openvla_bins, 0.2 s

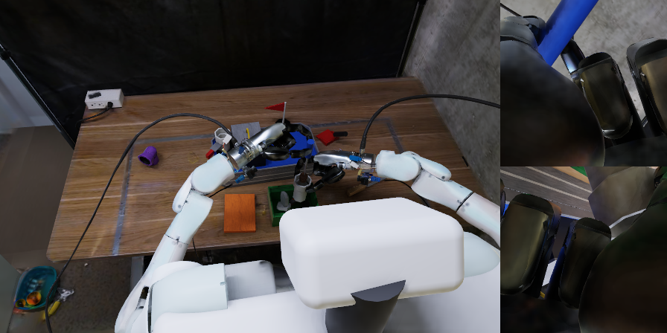R 164 49 1045, -75 62 23, 44 72 -54, 47, tips 32 -130 246, 34 -191 247, 32 -137 143, 51 -142 133, 63 -144 118. L 156 -52 903, 95 30 7, 21 -78 59, 15, tips -38 153 232, -40 178 232, -17 148 143, 1 155 132, 19 160 122. Camera 1039, 0 -59 -81

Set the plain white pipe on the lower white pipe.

128 128 128 128 128 128 0 128 128 128 128 128 128 128 128 128 128 128 128 128 128 128 128 130 131 127 128 128 0 128 128 128 128 128 128 128 128 128 128 128 128 128 128 128
